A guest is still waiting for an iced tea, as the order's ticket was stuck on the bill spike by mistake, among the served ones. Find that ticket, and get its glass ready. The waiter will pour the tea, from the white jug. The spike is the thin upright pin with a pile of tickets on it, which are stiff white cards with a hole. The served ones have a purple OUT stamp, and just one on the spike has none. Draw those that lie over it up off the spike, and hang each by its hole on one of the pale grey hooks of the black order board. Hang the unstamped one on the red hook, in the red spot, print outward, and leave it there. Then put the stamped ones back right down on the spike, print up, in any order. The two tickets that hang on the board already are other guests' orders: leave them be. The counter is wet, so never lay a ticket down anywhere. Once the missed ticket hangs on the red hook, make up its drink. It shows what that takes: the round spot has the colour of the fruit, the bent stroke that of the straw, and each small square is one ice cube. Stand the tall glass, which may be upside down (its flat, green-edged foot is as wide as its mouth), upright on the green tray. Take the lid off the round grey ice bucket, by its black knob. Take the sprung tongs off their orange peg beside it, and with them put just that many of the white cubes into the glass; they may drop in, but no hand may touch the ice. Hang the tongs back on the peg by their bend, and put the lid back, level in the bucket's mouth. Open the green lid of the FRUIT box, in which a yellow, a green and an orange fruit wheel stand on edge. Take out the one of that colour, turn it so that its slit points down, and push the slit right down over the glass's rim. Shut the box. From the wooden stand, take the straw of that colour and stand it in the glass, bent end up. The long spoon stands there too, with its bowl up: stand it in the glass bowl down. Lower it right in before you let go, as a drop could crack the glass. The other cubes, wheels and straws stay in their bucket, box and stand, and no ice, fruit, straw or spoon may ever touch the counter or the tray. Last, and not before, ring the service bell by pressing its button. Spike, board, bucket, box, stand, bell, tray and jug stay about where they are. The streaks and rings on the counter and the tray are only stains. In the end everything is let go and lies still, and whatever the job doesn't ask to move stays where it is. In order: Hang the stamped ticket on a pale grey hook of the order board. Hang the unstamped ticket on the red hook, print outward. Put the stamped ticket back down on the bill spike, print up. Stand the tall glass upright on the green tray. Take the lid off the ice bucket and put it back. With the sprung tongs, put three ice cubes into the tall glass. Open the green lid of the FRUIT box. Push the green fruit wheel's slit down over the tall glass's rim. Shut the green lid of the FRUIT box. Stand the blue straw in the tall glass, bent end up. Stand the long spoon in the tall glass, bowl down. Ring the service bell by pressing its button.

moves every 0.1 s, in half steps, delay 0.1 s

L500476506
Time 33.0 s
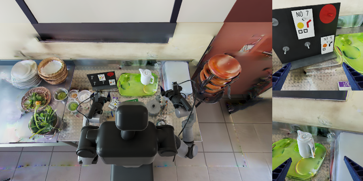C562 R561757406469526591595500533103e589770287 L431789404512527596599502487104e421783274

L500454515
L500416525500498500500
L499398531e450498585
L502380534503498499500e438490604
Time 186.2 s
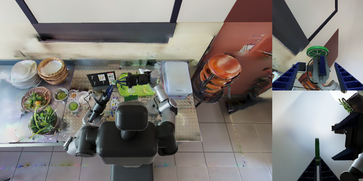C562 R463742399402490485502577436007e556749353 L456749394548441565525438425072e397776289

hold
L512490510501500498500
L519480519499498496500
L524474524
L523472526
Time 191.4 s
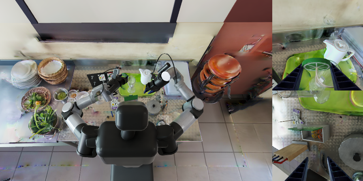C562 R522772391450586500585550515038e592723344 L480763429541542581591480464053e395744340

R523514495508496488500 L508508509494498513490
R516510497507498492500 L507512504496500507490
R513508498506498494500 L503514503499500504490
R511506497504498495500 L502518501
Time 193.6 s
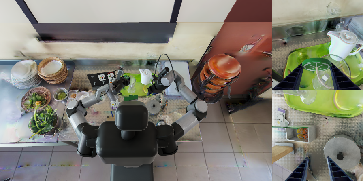C562 R529776389460592507590537522038e596721340 L482773430536548580593488466053e401746344

L502512501
L503514499
L503514499
L501516498
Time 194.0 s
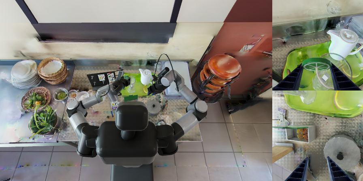C562 R529776389460592507590537522038e596721340 L483775430536548580593488466053e401747343

L501516498
L500514500
L500516500
L500512500
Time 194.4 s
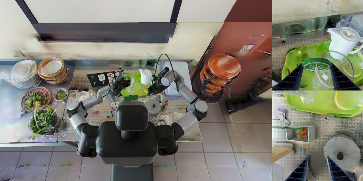C562 R529776389460592507590537522038e596721340 L483778430536548580593488465053e401749343

L501510498
L500510500
L500514500
L500516500
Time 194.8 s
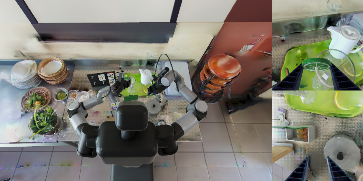C562 R529776389460592507590537522038e596721340 L483779430536548580593488465053e402750342

L500500500
L500500500500500500490
hold
hold
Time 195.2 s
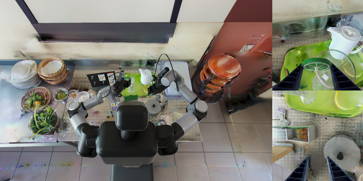C562 R529776389460592507590537522038e596721340 L483779431536547581593488465053e402750342

L500502500500500500516
L500502500500500500516
L500502500500500500512
hold
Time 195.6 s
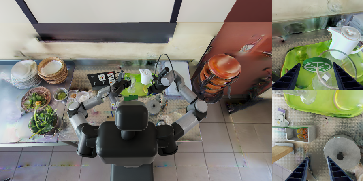C562 R529776389460592507590537522038e596721340 L483780431536547581593488466067e402750342

hold
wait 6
R489500503499498496500 L490488478
R476502503500498494500 L482476459
R472500502500498494500 L478470443494496500500
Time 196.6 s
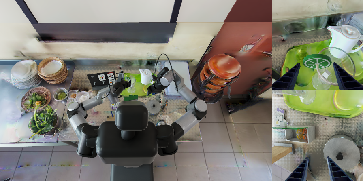C562 R528776390462592507591536522038e595721341 L482779428536547581593488466068e400750341

R479500500498500493500 L479474435487494502500
R480500502498500493500 L481472433485494501500
R489500501 L489478463492496499500
R480500502499500496500 L489480461489494501490
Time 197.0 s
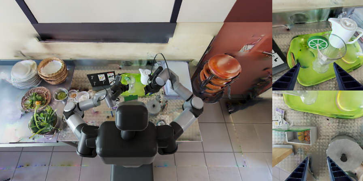C562 R523776390466594506592532522038e590721345 L478775416532555577595486471068e396746340

R470502503499500491500 L480484443480488504490
R463500503499498491500 L485476436480490504494e512490514
R465500504499500491500 L485478436480490502493e512488514
R465500506499500489500 L483480434479488502493
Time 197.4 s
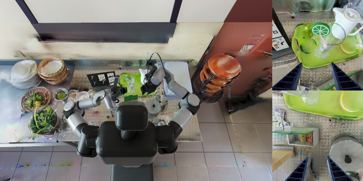C562 R518777391471596506594527521038e584720350 L474773404524566571597485481058e397744342

R465502504497498489500 L482478438480488504500
R465500506497500489500 L484478438480490502493
R463500505497500489500e452476525 L483480434479490502494e500448519
R463500505499500491500e455472521 L484482438480488502500e496438520
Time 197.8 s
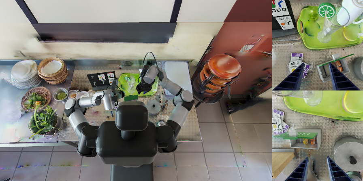C562 R511777392479598504596520521038e575719355 L470770390518578560598484492049e400739346

R465502506499500489500 L479484441481488507488
R463502505497500489500 L481488435477490505488
R465500506499500489500 L482486444480490502493
R467500506499500489500 L480488445480488504500e491438503
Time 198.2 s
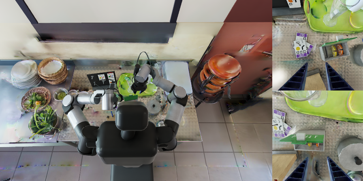C562 R503778393486599503597513521038e564715360 L466768376511588547599486503037e399728349

R463502505497500489500e439476512 L479492435477488505500e493440502
R465502504499500491500e447472508 L482492446482490505500
R467500506499500489500 L482496444480490504500
R463502505498500487500 L480498437475486505500e491462495
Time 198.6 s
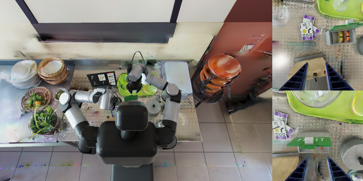C562 R496778394493600502598507521038e553712362 L463767363505594533599490514036e398719349

R467500504499500491500 L484496451480488502500e486456491
R484506505 L484500457482490503488
R495512503 L485504455482490503488
R496514499499500497500e492488499 L487504462484492503493e488472490
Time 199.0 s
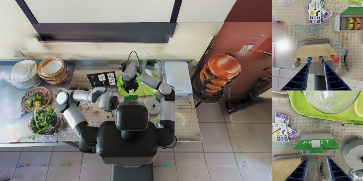C562 R491779395498600501598502521038e544711362 L459768352501598518597495523029e397713348

R496512499e492484499 L489504469487494502500e485462487
R499504502 L492502485493496502500
R498506499 L494508492496496501500
R496506499 L496514492e492478491
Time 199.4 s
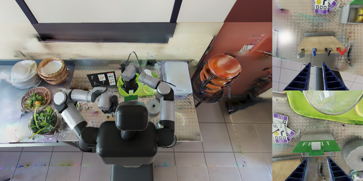C562 R491781395499600501598501520038e543710362 L458769347499599510596498528025e395709346

R496508499 L496516492497498501500e491472489
R496508499 L493512496
R496508499501498498500 L495510494497500501500
R496508499e492490499 L497512495
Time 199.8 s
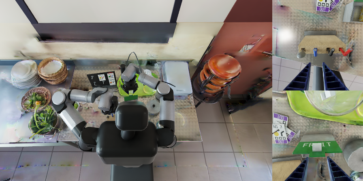C562 R490783395499600501598501521038e542710362 L457771346499600508596499529025e394706345

R496506499e494488498 L497512495497500501500e496482492
L497508495e498480493
L496502499
hold
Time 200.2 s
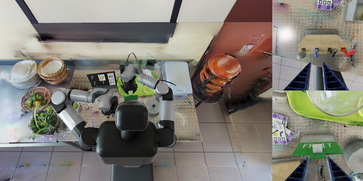C562 R490784395500600501598500521038e541709362 L457773345498600507596500530025e393704344

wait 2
R500516500
R500528500
R501532498
R499520496
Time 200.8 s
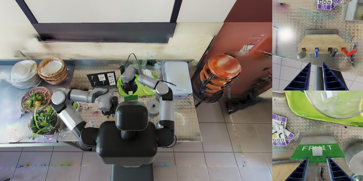C562 R490787395499600501598500521038e541710362 L457773345498600507596500529025e393704344

R501518498
R501516498
R501518498
R499516497
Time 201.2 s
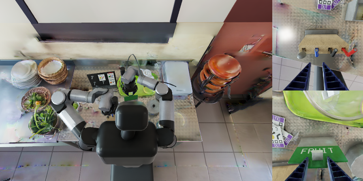C562 R490790395499600501598500521038e541712362 L457773345498600507596500529025e393704344

R499516497
R500516500
R500512500
R501506498
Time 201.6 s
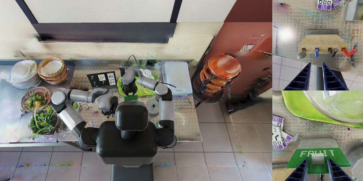C562 R490793395499600501598500521038e541714362 L457773345498600507596500529025e393704344

hold
hold
hold
R500502500500500500481
R500502500500500500481
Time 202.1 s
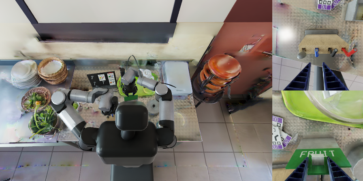C562 R490793395499600501598500522035e541714362 L457773345498600507596500529025e393704344

R500500500500500500489
hold
hold
hold
R505500478
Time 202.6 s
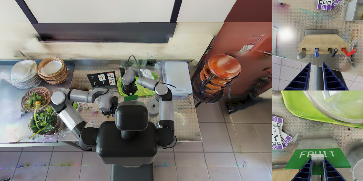C562 R490793395500600501598500521022e542714362 L457773345498600507596500529025e393704344

R509498459
R512506443
R511516440
R506514460
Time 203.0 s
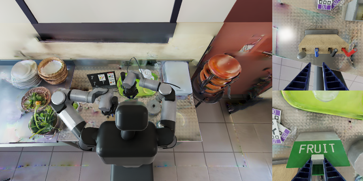C562 R492794387499600502598500520022e547713362 L457773345498600507596500529025e393704344

R505518470
R505524472
R505526470
R504518480
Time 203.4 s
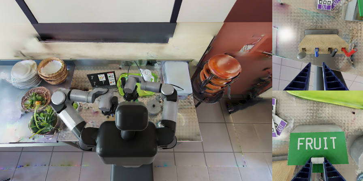C562 R493798381500600501598500521022e551714362 L457773345498600507596500529025e393704344

R504516487
R503518490
R503516490
R502514492
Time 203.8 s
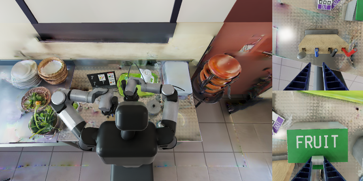C562 R494801379499600501598500521022e552716362 L457773345498600507596500529025e393704344

R502514492e500518500
R502514492e500518500
R502514492
R501508496
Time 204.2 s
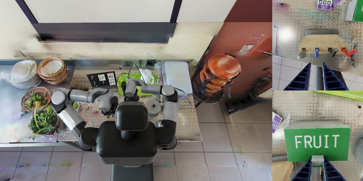C562 R494803377499600501598500521022e553718362 L457773345498600507596500529025e393704344

R501504496
hold
hold
R501502498498500499514
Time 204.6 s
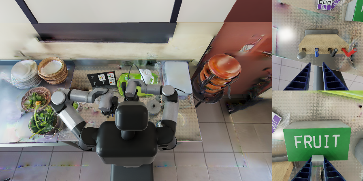C562 R494804377499600501598500521022e553718362 L457773345498600507596500529025e393704344

R501502498498500499514
R500502500501500498508
hold
hold
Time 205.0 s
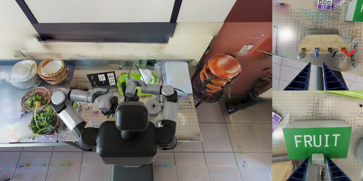C562 R494804377500600501598500521035e553719362 L457773345498600507596500529025e393705344

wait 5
L498516506500500500494
L496530511498500499494
L496524505
L497520501
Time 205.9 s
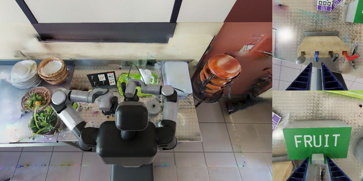C562 R494804377500600501598500521035e552719362 L456777346498600507596500529020e393706344

L500524500e500500500
L499526497e500498500
L498514499
L500512500
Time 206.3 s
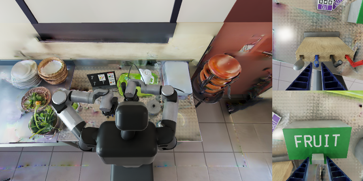C562 R494804377500600501598500521035e552719362 L456781346498600506596500529020e392707344

L500514500
L501516498
L501516498
L501516498
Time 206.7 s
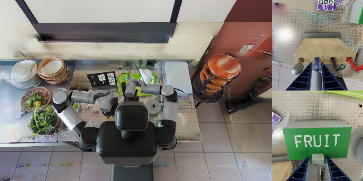C562 R494804377500600501598500521035e552719362 L456783347498600507596500529020e392708344

L501510498
L501504498
L501502498500500500486
L501502498500500500486
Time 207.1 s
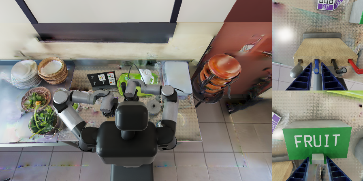C562 R494804377500600501598500521035e552719362 L456785347498600506596500529016e393709345

L501500498500500500494
hold
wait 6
R502474501 L500484500
R504450501499500502500 L500466500
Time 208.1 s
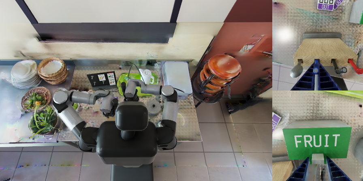C562 R494804377500600501598499521035e554718362 L456784346498600506596500529008e393708345

R510440514503508518500 L501444504
R520444523507516530500 L501434504
R529450528509520532500 L502426507
R526454523507518532500 L502422507
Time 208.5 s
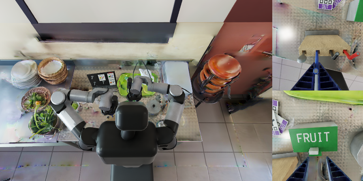C562 R497793381487599505598512514035e565713359 L456773346498600505596500529008e393703343

R530454524506520533500 L501418509
R531454527506520533500 L501416509
R533452529506520533500e585506445 L500416513e503446478
R531450529508520534500e575508442 L499418516e503446476
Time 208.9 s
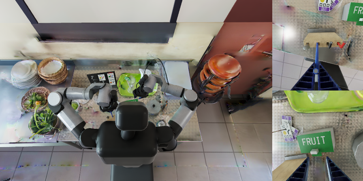C562 R504783386466593513594534501035e584712350 L456757346498600505596500529008e394695341

R532450531508520534500 L493424534
R535450530509520532500 L492430546503496499500
R533454529507518530500 L506452559506490495500
R529458526506516527500 L521470567511486493500e515478499
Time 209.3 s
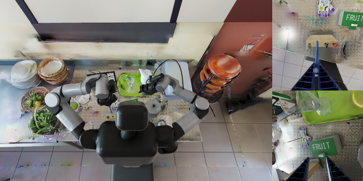C562 R510773393448582524583555491035e597712338 L455743353498600507595499530008e395688339

R524466522504514520500 L520484557508488494500e514478496
R526466523504514520500 L524488556511486493500
R526462525505514523500 L533492561513484492500
R528466526506514521500 L532492556513484492500
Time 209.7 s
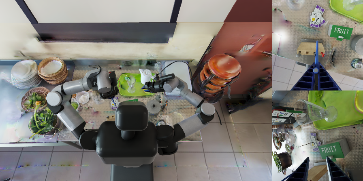C562 R515765397438571532571569486035e604710329 L460740365502599515592492539008e398685339

R526466523506514521494 L535492555513484492500
R529462526505516523494 L538492560513482492500
R529464526504514520500 L535494555511484491500
R529464526506514521500 L532494556511484491500
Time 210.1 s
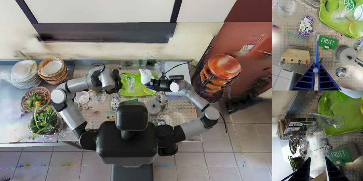C562 R520757402431560541558579482030e607709322 L468738377506597524586482548008e403684343

R531462527505516523500 L535494562513482492500
R530466524504514520500 L535494555513482492500
R529464526506514521500 L535492555513482492500
R531460529505516523500 L535492562513482492500
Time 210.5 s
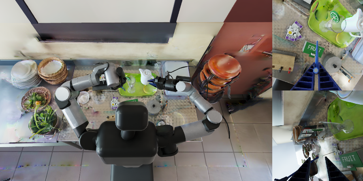C562 R525750406427547549543588480030e610709317 L475737388508594534578472556008e408685345

R532466525504516520500 L532494556513484494500
R528468524505514518500 L527498548511486493500e527518519
R527472521505512516500e507520483 L524498543508488494500e523520520
R523474520504510514500e506522487 L520500536506490494500
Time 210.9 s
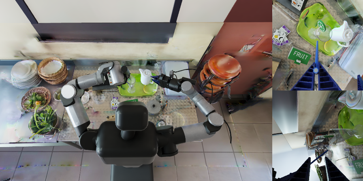C562 R530743411426534558528594480030e611710313 L482736399509590543570464562008e414686349

R518478516504508514500 L517498531506492495500
R512484510503506509500 L510500520505494497500
R510490507500506506500 L503506516
R508488507501504504500 L502510513
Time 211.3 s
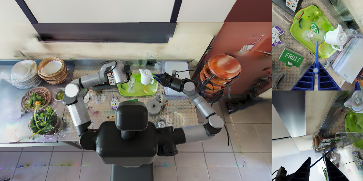C562 R533739414426527562519596480030e612713311 L485736404509588546566460564008e418688351

R508490507503504505500 L502514513e505518510
R508492507503504505500 L501512511e503518509
R508492507 L501510509501498498500
R506490506501504504500 L503508511
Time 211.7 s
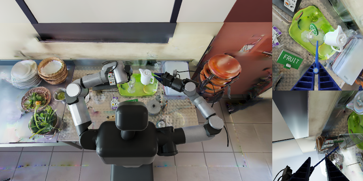C562 R535737415427524564515597481030e612714311 L486739406509588547565459564008e418690352

R506490506503504505500e501516496 L503510509
R503496503e501516498 L499506508
L496502505
hold
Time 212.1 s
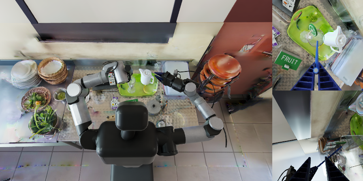C562 R536736416428522565513597481030e612716310 L486740407509588547565459564008e419691353

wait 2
L500520506497498501500
L503538509493498502500
L508558513484500505500
L508562519481500507500
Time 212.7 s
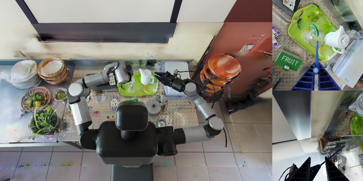C562 R536736416428522565513597481030e612716310 L487745408508589544565462565008e421693354

L505550516484498505500
L503540516486498504500
L505536516486498504500
L504536514488498505500
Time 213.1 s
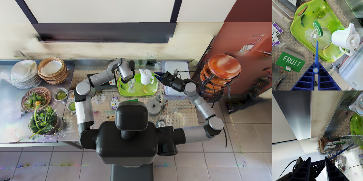C562 R536736416428522565513597481030e612716310 L489755412505594534567472569008e428697356

L503528511491498503500
L501514504493498502500
L499512504
L501514504496500501500
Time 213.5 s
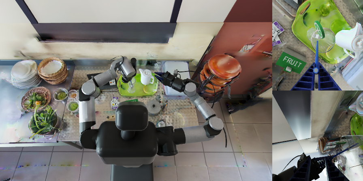C562 R536736416428522565513597481030e612716310 L489759414503596528567477571008e434700358

L503516505493500502500
L503514505493500502500
L501514504
L501514504496498501500
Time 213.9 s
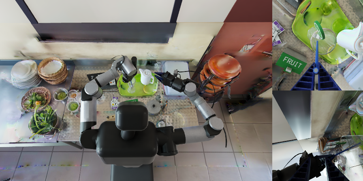C562 R536736416428522565513597481030e612716310 L490762415502597525567480571008e438701358

L501510503
L500504500
hold
hold
